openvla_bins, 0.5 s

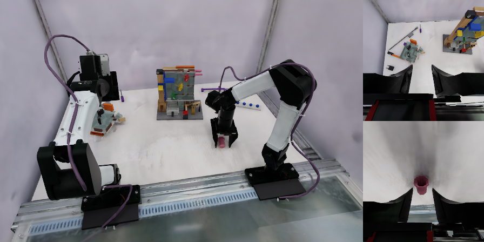R 184 102 990, -1 70 71, 100 0 2, 56. L -283 -101 849, -11 -22 97, 99 -8 9, 54. Camera 727, 0 -77 -63

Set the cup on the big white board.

128 128 128 128 128 128 40 128 128 128 128 128 128 155
